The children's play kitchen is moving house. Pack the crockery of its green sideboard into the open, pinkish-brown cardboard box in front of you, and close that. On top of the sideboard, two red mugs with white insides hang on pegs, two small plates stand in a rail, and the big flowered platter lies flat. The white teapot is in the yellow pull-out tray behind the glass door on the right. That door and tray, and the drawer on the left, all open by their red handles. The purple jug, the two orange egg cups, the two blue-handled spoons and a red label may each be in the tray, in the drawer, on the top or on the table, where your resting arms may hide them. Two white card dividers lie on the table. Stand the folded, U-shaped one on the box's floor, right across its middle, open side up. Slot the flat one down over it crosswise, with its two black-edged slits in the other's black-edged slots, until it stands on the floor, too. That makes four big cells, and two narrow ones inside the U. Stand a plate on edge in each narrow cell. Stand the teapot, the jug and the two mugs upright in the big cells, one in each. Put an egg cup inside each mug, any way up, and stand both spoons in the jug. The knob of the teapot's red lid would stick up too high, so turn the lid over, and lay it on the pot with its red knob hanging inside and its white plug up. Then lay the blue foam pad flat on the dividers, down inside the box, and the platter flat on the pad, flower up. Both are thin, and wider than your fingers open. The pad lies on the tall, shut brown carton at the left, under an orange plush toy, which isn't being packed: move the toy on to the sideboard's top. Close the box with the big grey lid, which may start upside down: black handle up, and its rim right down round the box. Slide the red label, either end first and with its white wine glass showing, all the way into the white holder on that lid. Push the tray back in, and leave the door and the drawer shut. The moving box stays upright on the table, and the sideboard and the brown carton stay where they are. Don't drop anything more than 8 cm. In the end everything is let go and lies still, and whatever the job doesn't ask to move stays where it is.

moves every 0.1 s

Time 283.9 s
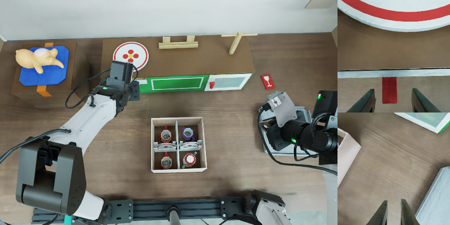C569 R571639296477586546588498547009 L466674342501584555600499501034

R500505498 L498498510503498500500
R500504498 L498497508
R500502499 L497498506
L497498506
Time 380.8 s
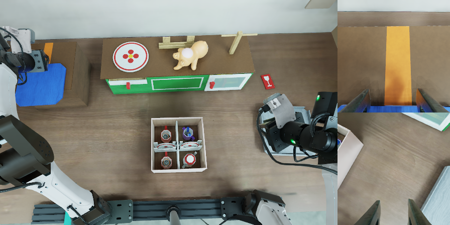C569 R571640295476586544588500547022 L391652361494576565600502506043

L504501502
L503502501
L501502500
L500502500
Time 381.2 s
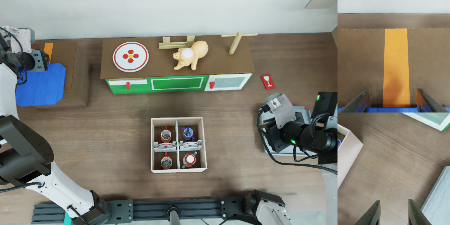C569 R571640295476586544588500547022 L392652361495575566600502505043

L500502500
L500502500
L500502500
L500502499
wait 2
L497488504502500502500
L495474509506500504500
L494465507509497497500
L496463502510494489500
L500466494511491482495
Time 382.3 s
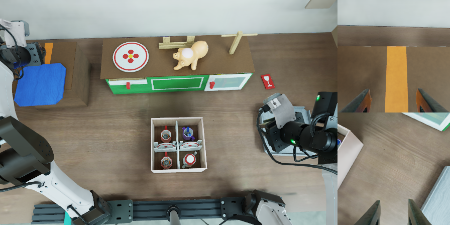C569 R571640295476586544588500547023 L391646364496571570600500506043

L499467485511489478495
L501468475512488477500
L505467467513488476500
L508470460513489476500
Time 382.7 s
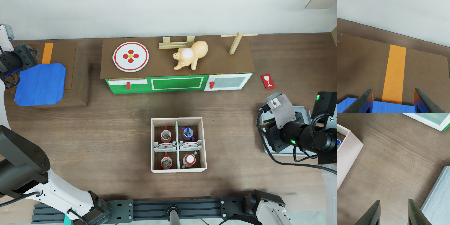C569 R571640295476586544588500547023 L390641358502563578595475518038

L509475457512489475500
L510483453511490475500
L510488452511490475500
L510489465508493481500
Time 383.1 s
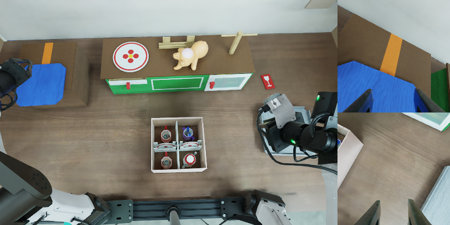C569 R571640295476586544588500547023 L390639344506553584584452525038

L511491465508494482500
L511493462509494482500
L509495464507494484500
L509495463507494483500
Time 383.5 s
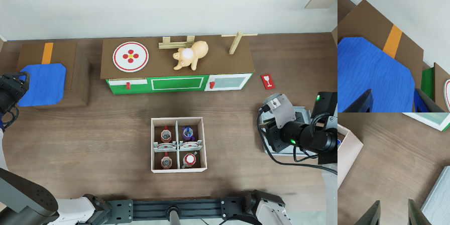C569 R571640295476586544588500547023 L391640335507547588574438527038

L511497461509493482500
L510498465507494484500
L510500464508494482500
L510503463509494481500
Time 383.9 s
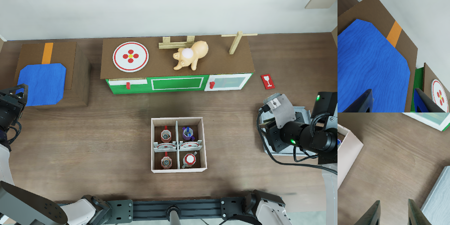C569 R571640295476586544588500547023 L392642323507537593560425526038

L510503468507495483500
L511504469507494482495
L511506468509493481495
L511511465509492477500
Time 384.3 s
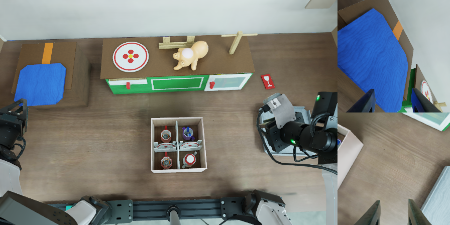C569 R571640295476586544588500547023 L393645313504528596545414523034

L511515468509492474500
L511516475509492472500
L511517481509491471500
L510518490509491469500
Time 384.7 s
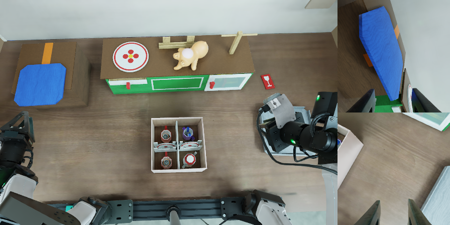C569 R571640295476586544588500547023 L394648307499514599528405514034

L507523496507492468500
L505523498503493471500
L503517502500495478500
L501508506499496487500
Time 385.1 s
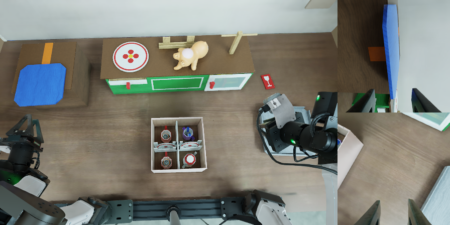C569 R571640295476586544588500547023 L395653307497510599504401510034

L500505508499497493500
L499503508500497497500
L497501508500497499500
L496501509500497499500
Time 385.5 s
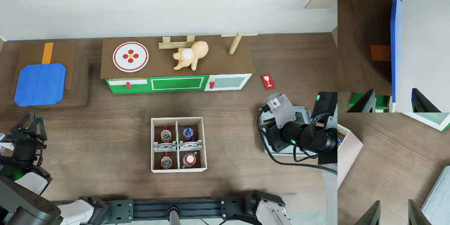C569 R571640295476586544588500547023 L396655309498510599500401510034

L496499508500497499500
L495497506500497500500
L494495504500497501500
L494495502500497501500
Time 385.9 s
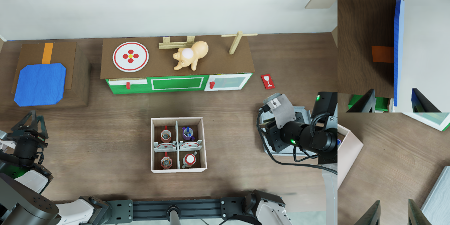C569 R571640295476586544588500547023 L396656311497511599499401511034

L495496502
L496496502
L497496502
L497496501
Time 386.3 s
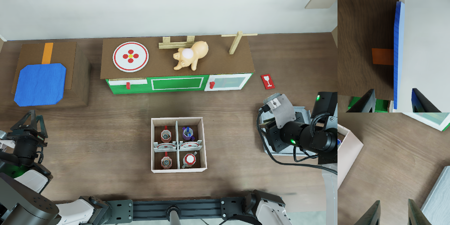C569 R571640295476586544588500547023 L396656311496511599499401511034

L498496500
L499496500
L500496500
L500496500
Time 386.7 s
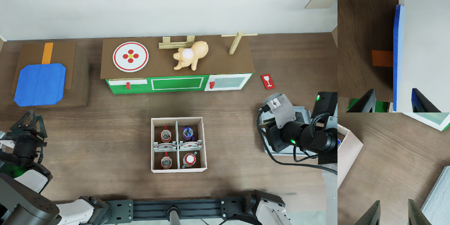C569 R571640295476586544588500547023 L395655311495511599499401511034

L501497500
hold
hold
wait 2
L500501509
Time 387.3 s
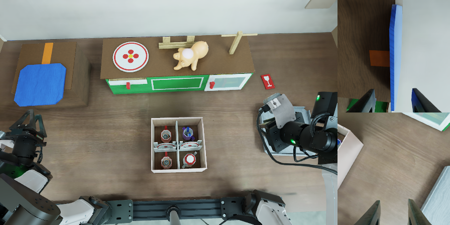C569 R571640295476586544588500547023 L395655311495511599500401511034

L500501516
L498502519501499500500
L496506514
L495510511499497498500
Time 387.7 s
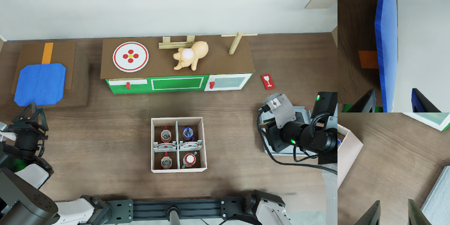C569 R571640295476586544588500547023 L397653317496509600501400509034

L495509510499498498500
L495508511
L495508510
L495508509
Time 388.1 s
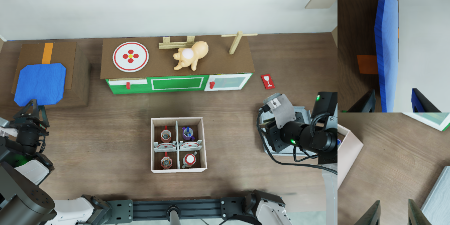C569 R571640295476586544588500547023 L396654320496509599501400509034

L496507509
L496507508
L497507505
L496508502
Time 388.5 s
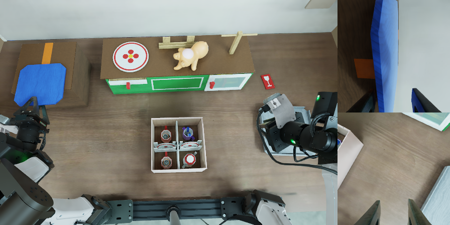C569 R571640295476586544588500547023 L396654322496509599501400509034

L497508501
L497508501
L497507501
L498507501
L498506500
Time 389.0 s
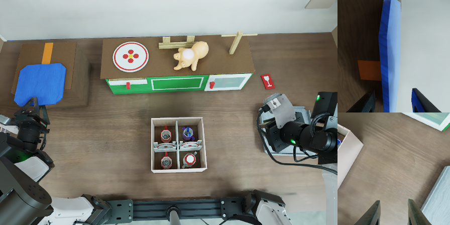C569 R571640295476586544588500547023 L395655322495510599500400510034

L499503500
hold
hold
hold
